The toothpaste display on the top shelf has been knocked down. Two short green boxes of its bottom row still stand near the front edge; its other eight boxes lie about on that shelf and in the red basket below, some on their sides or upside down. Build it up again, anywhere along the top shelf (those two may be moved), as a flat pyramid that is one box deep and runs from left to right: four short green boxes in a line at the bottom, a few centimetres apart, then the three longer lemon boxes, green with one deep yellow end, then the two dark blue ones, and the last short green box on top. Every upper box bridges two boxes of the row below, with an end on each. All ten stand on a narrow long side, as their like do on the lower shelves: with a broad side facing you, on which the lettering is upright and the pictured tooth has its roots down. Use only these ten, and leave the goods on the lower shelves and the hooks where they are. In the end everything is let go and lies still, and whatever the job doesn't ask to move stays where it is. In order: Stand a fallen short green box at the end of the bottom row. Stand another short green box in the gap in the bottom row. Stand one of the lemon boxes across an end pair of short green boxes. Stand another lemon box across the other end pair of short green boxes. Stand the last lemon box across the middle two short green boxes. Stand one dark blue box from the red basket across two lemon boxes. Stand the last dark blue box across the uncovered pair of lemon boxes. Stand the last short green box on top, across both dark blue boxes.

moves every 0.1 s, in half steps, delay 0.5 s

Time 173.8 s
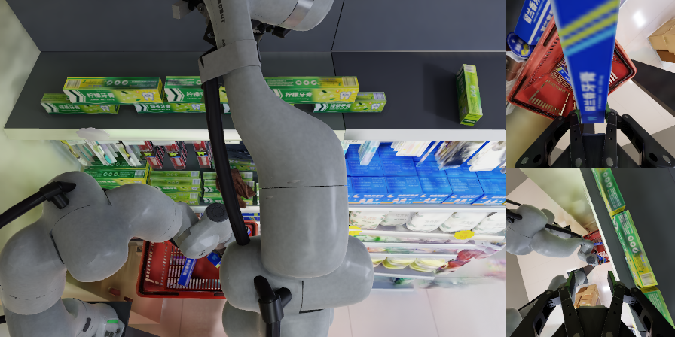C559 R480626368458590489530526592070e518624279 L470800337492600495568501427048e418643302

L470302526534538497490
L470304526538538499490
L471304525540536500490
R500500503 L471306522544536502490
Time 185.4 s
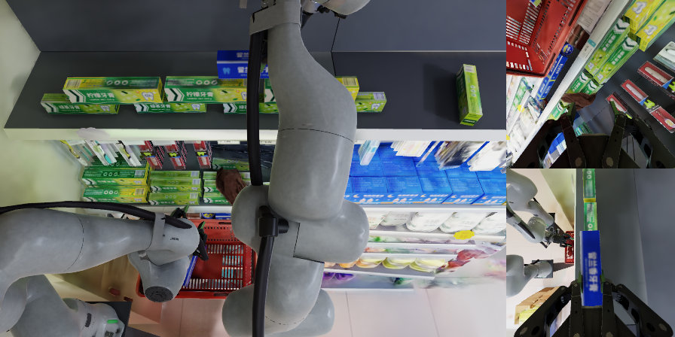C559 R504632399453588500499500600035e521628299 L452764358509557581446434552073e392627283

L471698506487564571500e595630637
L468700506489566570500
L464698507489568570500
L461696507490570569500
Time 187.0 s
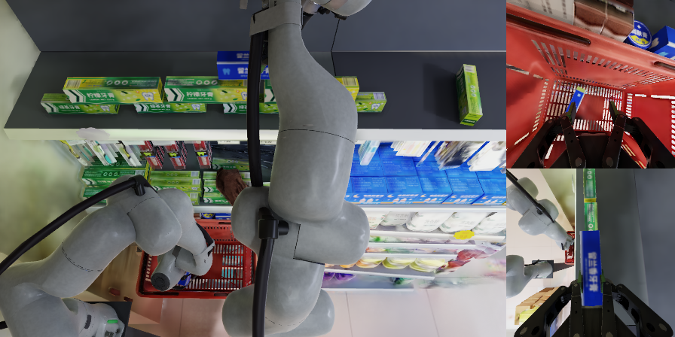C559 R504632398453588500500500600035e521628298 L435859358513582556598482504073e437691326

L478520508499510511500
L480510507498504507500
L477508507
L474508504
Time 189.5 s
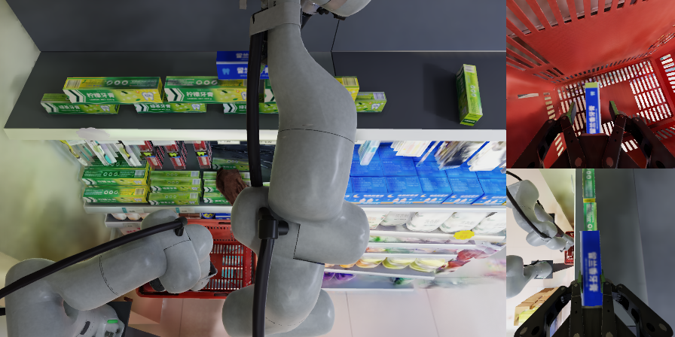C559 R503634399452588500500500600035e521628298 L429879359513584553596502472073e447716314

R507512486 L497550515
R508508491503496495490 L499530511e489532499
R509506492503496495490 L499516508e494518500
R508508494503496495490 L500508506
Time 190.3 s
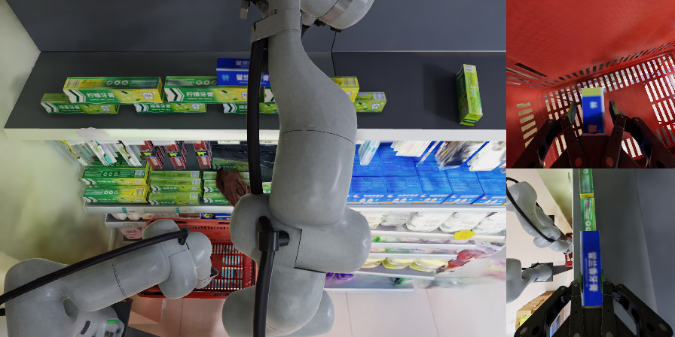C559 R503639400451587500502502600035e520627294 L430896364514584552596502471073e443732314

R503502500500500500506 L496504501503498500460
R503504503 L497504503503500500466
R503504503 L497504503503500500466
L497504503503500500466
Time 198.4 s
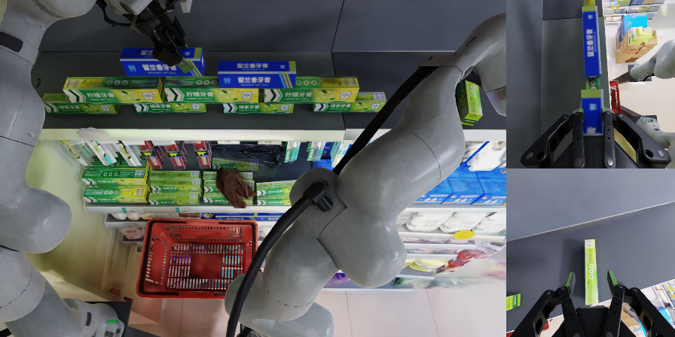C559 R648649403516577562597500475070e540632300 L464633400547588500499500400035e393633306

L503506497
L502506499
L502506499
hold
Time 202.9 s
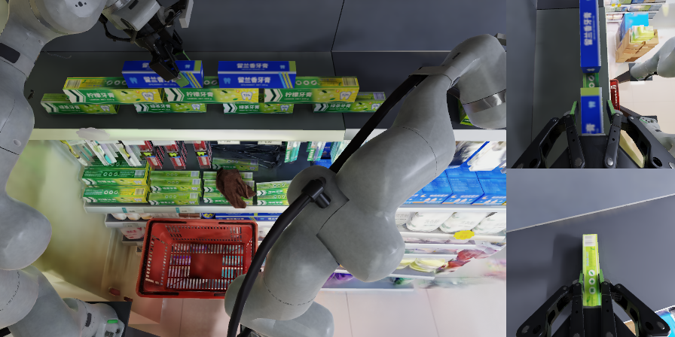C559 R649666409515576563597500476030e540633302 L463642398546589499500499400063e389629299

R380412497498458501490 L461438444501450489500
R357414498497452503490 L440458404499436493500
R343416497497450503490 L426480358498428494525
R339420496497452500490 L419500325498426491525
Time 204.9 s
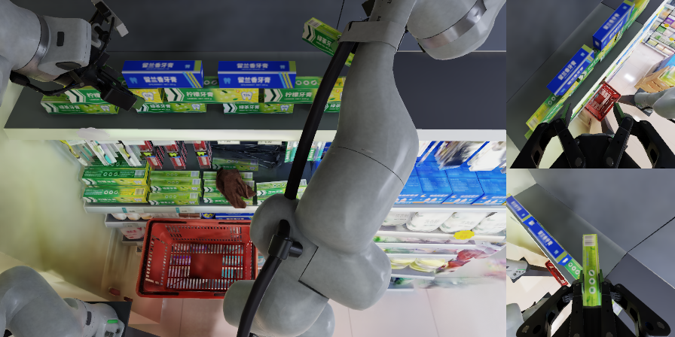C559 R544623406449576540565503576030e526626288 L441625368536584540567506426087e359629255

R343494494499452496490 L501500504
R344500496499452496490 L504500505
R355508500499454496490 L504500505
R368514505500458497490 L504498505
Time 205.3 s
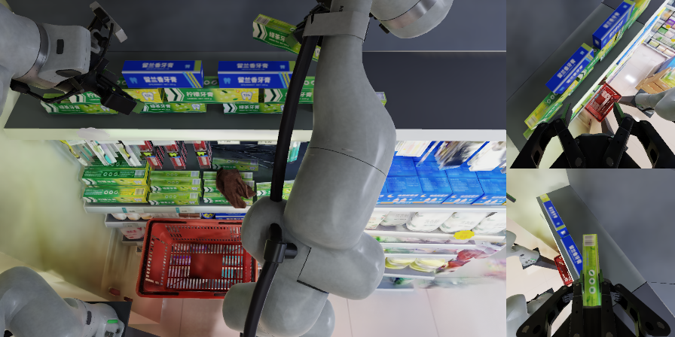C559 R516617402440575527542501591030e523626289 L440626367536584541567507427087e358629253

R404514511499468498490 L503498503
R435512513499478498490 L503498503
R476504518499490498490 L503498503
R500498518 L503498503
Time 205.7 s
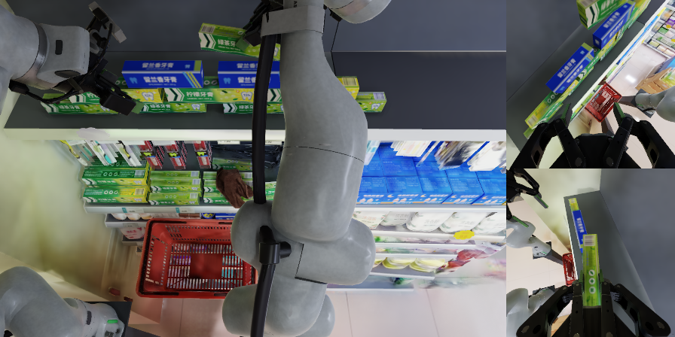C559 R489617398436576510516500599030e520626292 L440626367536584541567507427087e358629253

R514492520 L503498503
R516490518 L503498503
R517492520 L503498503
R517494520 L503498503
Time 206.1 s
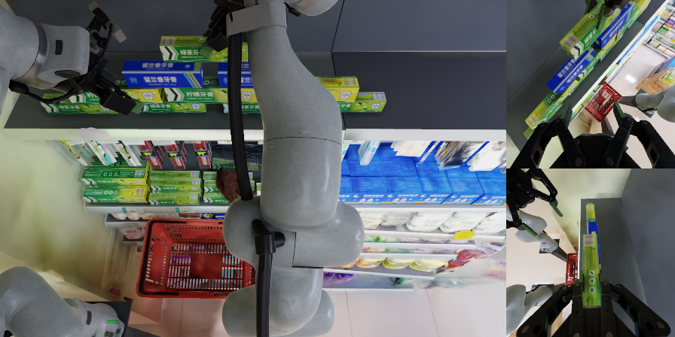C559 R473620397435576500499499600030e518627296 L440626367536584541567507427087e358629253

R517494520 L503496503
R514490517 L501496502
R509486508
R503484500
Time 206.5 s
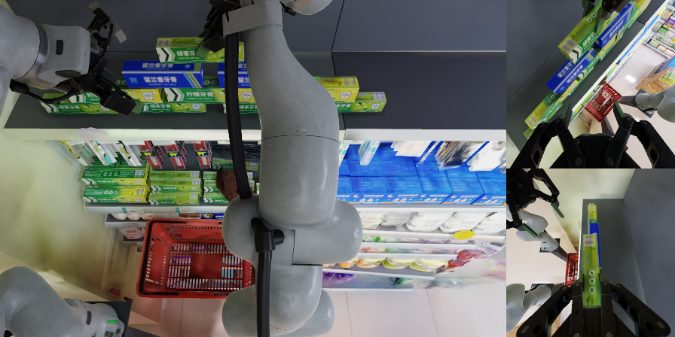C559 R473620397435576499498499600030e518627297 L440626367536584541567507427087e358629253

R499486496
R498490494
R498498494
R497502497
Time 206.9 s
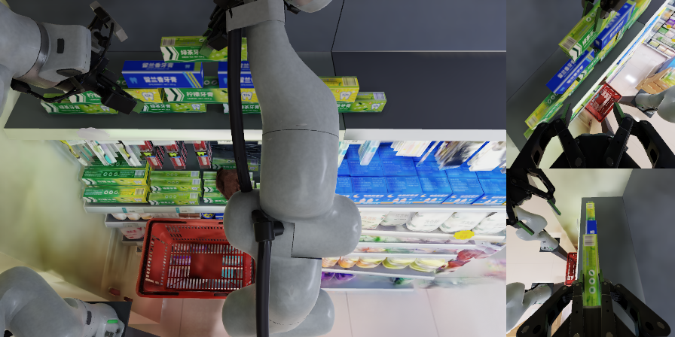C559 R475621400436577499499500600030e518628300 L440625368536584541568507427087e358629253

R497504497
R497504497
R497504497
R497504497
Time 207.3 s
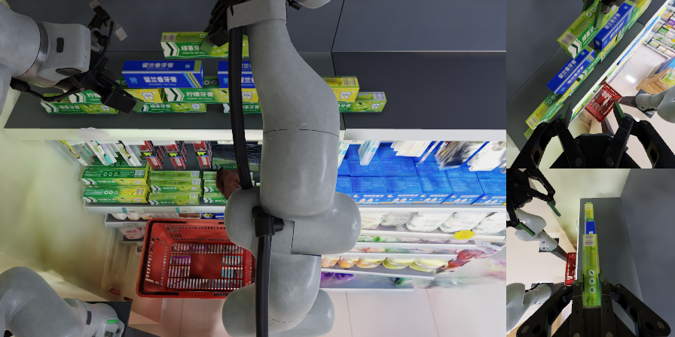C559 R475619399436577500500499600030e518629301 L440625368536583541568507427087e358629254

R497504497
R497504497
hold
hold
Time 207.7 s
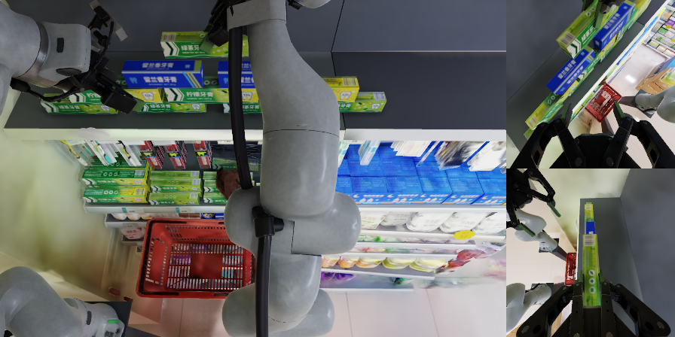C559 R475619399436577500500500600030e518629301 L441625368536583541567507426087e358629254

hold
R497498497
R497498497
hold
hold
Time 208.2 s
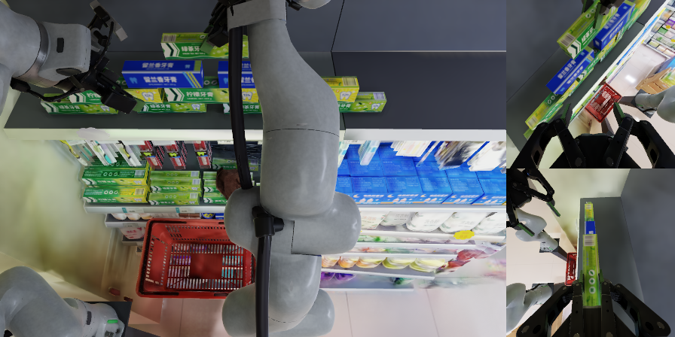C559 R475619399436577500500500600030e518629301 L441625368536583541567507426087e358629254

hold
hold
hold
hold
hold
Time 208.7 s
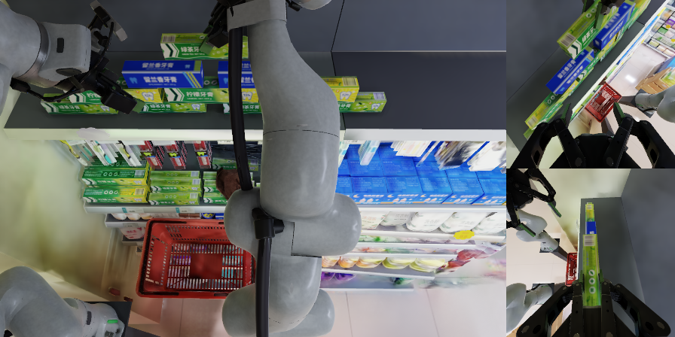C559 R475619399436577500500500600030e518628300 L440625368536584541567507426087e358629254

hold
R503510500497500500490
R504520499496502501490
R504532499
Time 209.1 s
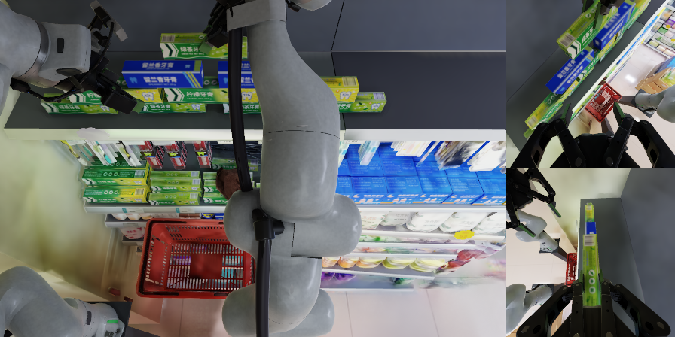C559 R474619399435576500500500600030e518628299 L440625368536584541567507426087e358629254

R505542496
R505542493
R505540490
R505530490
R506520492
R508512494
R510508497
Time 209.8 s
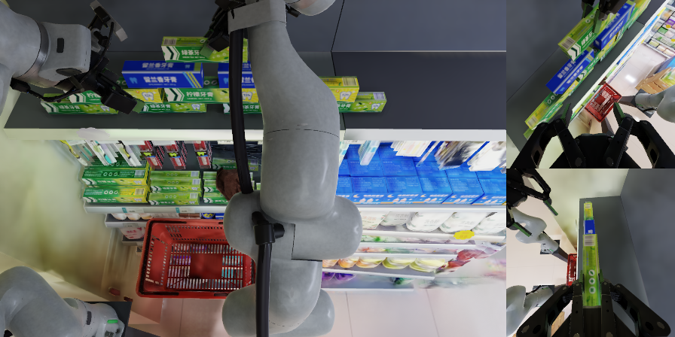C559 R474623400434575499502503600030e518628298 L440625368536584541567507426087e358629254

R510506499503498495490
R508506501
R507506502502498496526
R504504502500500497526
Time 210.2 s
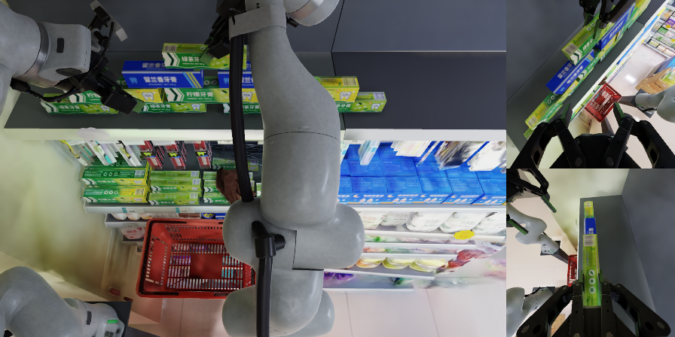C559 R474627399433574498502504600030e518627294 L440625368536584541567507426087e358629254

R503502500499500498526
R500500500499500498518
R500500500499500498505
R500502500
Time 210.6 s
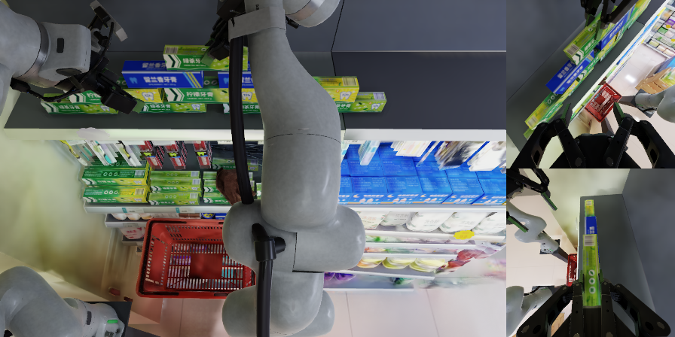C559 R475627398434575499501502600030e518626294 L440625368536584541567507426087e358629254

hold
hold
hold
hold
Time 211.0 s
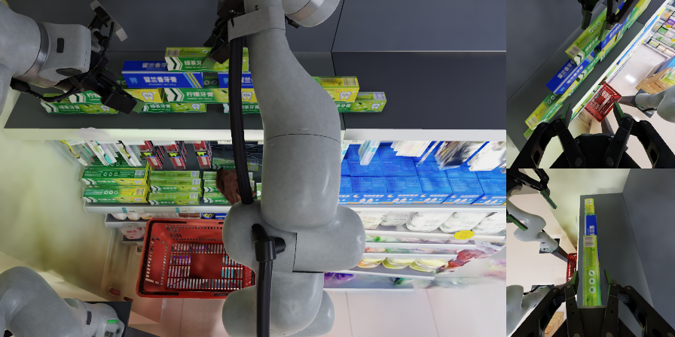C559 R475627398435576499501502600055e518626293 L440625368536584541567507426087e358629254

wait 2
R506486500
R511472501501502502500
R518452506
R526438509501504504500
R530426511505506506500
R530420514508508509500
R520436480509506511500
R510454441509504511500
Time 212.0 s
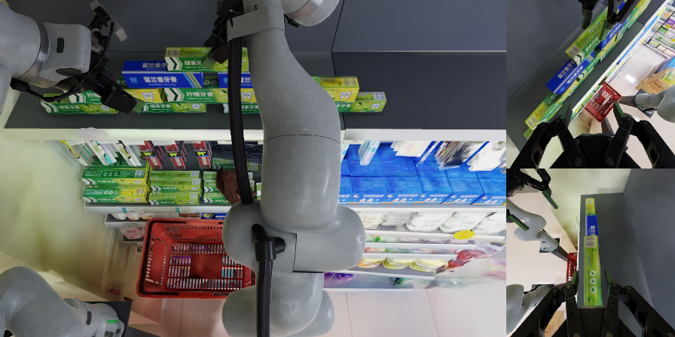C559 R475625398435576499500501600055e518627294 L440625368536584541567507426087e358629254

R500476392506500510532
R496494351505500509532
R495534346501498507531
R493572356498498504517
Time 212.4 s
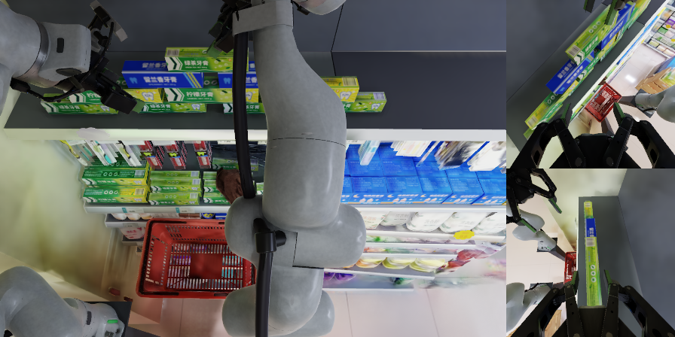C559 R480616397436577505503496600055e519627293 L440625368536584541567507426087e358629254

R490606393494498505500
R489626425491498505500
R492610454491498505500
R494586471494500505500
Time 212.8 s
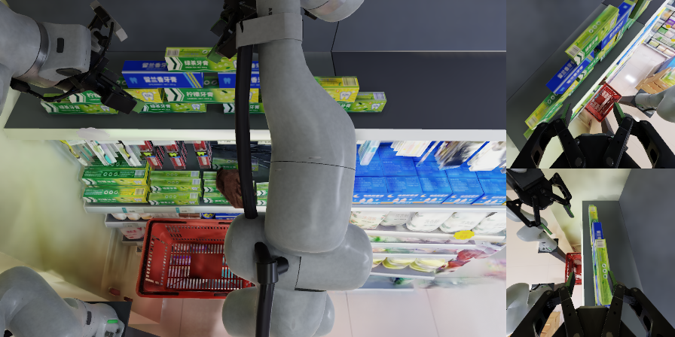C559 R480612382435576507504494600083e519625281 L440625368536584541567507426087e358629254

R497550484
R499524490
R500510494
R500504497
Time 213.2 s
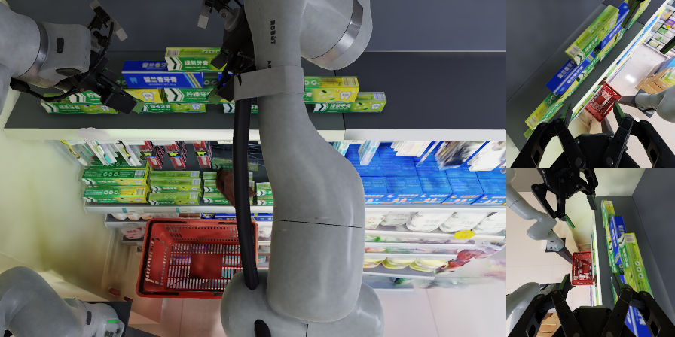C559 R479625368435576502502500600087e519625263 L440625368536584541567507426087e358629254

hold
hold
hold
hold
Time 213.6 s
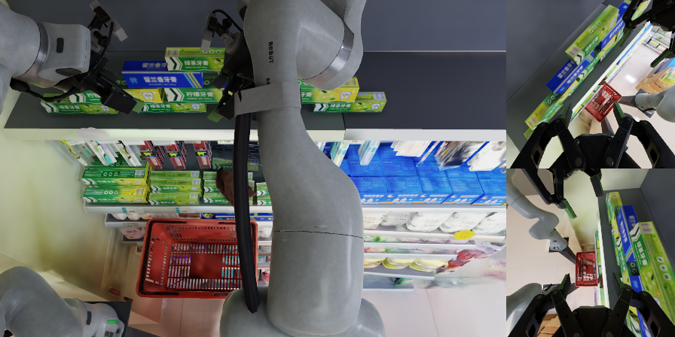C559 R479631366434575500502503600087e519626259 L440625368536584541567507426087e358629254

hold
hold
hold
hold
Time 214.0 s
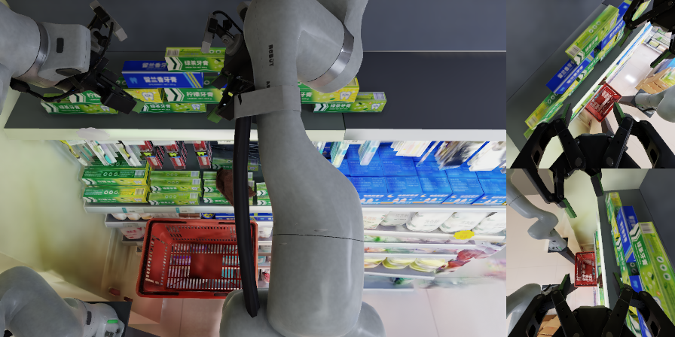C559 R479632366434575501503501600087e519626257 L440625368536584541567507426087e358629254

hold
hold
R498496501
R497496500
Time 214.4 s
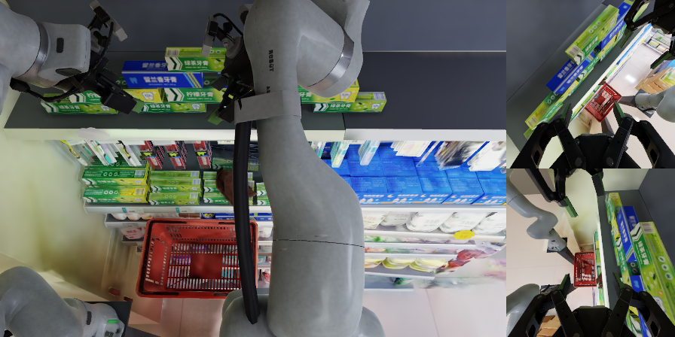C559 R479632366433575502503500600087e518626256 L440625368536584541567507426087e358629254

R497496500
R497496500
R497496500
R498496501
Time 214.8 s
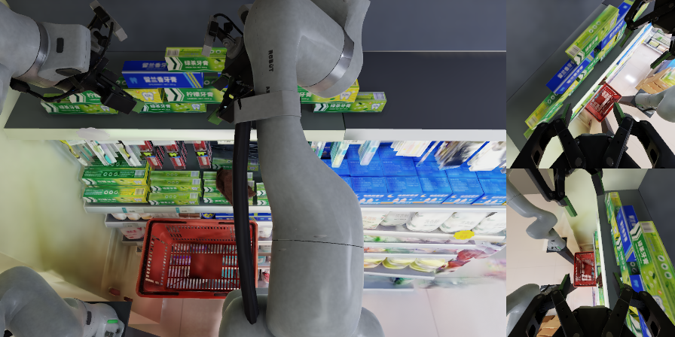C559 R479632366433575502503500600087e518626256 L440625368536584541567507426087e358629254

R498496501
R498496501
hold
hold
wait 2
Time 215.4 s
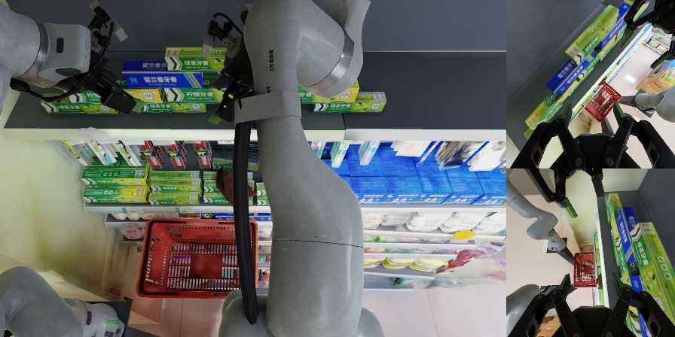C559 R479632366433574502503500600087e518626256 L440625368536584541567507426087e358629254

done
